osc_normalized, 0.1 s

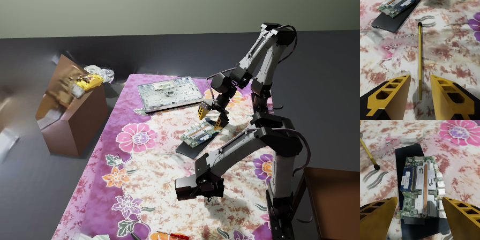R 253 -104 48, 48 50 -72, 72 -70 -1, 83. L 242 225 40, -8 -68 -73, -99 12 0, 35. Camera 296 946 954, 6 -76 -65, -100 -9 1

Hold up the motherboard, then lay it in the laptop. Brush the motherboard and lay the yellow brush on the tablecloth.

[0.000, 0.000, 0.000, 0.000, 0.000, 0.000, -0.75, 0.000, 0.000, 0.000, 0.000, 0.000, 0.000, 0.24]
